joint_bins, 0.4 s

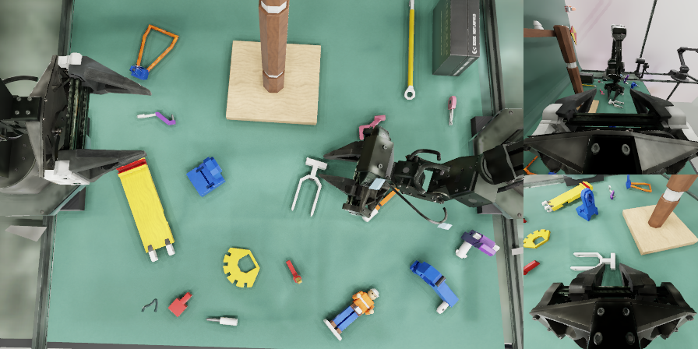R joints 15 13 59 39 -43 -11, -3 -92 21, 24 80 -56, 96 -29 -1, 32. L joints 0 -53 67 1 -12 -3, -4 178 309, 1 -100 -3, -100 -1 4, 74. Camera -154 8 795, 17 3 -98, 1 -100 -3

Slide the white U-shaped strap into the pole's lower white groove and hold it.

128 128 129 127 127 129 82 128 128 128 128 128 128 253
